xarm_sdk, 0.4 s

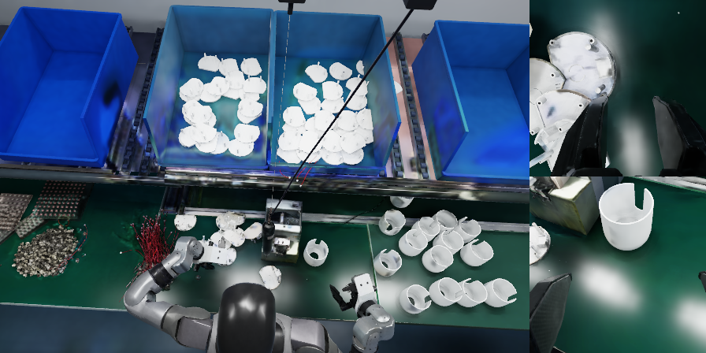R 171 -269 157, 73 35 -59, 39 -92 -6, 81. L 232 143 81, 4 -35 -93, -99 13 -9, 27. Camera -112 -16 1117, 56 1 -83, 6 -100 3
right.set_servo_cartesian([171.3, -268.9, 157.5, -173.9, -53.5, 18.2])
right.set_gripper_position(850)
left.set_servo_cartesian([232.5, 143.4, 81.3, -174.2, -20.1, -99.7])
left.set_gripper_position(281)

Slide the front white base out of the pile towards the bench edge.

right.set_servo_cartesian([171.3, -269.0, 157.5, -173.9, -53.5, 18.2])
left.set_servo_cartesian([247.0, 127.3, 72.8, -175.8, -15.8, -107.2])
left.set_gripper_position(274)
